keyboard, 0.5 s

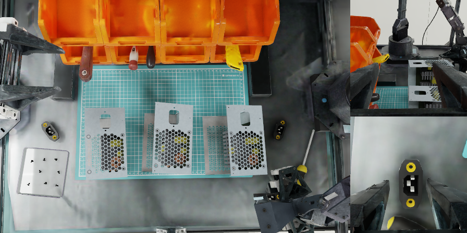R 253 770 -79, -21 98 -4, -22 0 98, 41. L -178 465 149, 100 -4 -2, -2 -4 -100, 56. Camera 806, 2 99 16, 100 -2 0

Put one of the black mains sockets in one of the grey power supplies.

R> x1
